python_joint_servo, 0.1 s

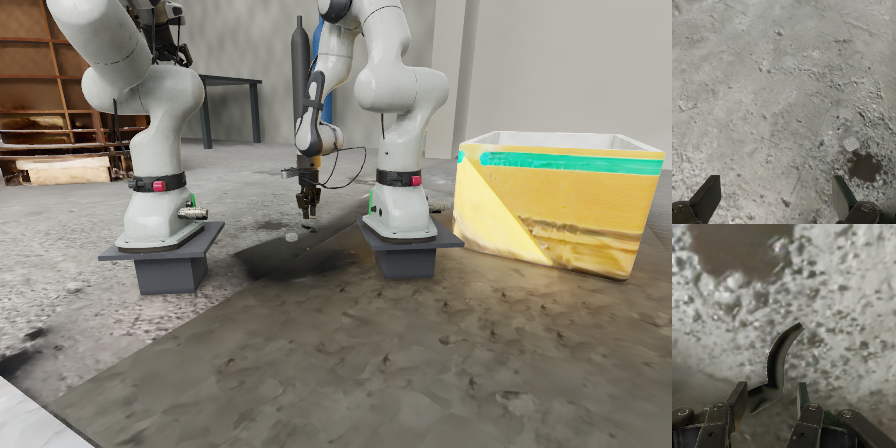R joints 21 31 6 -143 -20 171 -11, 369 -71 57, -2 0 -100, 84 -54 -2, 44. L joints 4 -64 6 -161 1 126 7, 354 358 529, 50 -1 -86, 0 -100 1, 88. Camera -918 -55 435, 95 -9 -31, -9 -100 0
right.servo_j([0.364, 0.539, 0.113, -2.487, -0.349, 2.984, -0.191])
right.gripper.move(0.044)
left.servo_j([0.075, -1.124, 0.098, -2.811, 0.016, 2.195, 0.130])
left.gripper.move(0.088)

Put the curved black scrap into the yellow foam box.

right.servo_j([0.381, 0.544, 0.099, -2.476, -0.361, 2.992, -0.174])
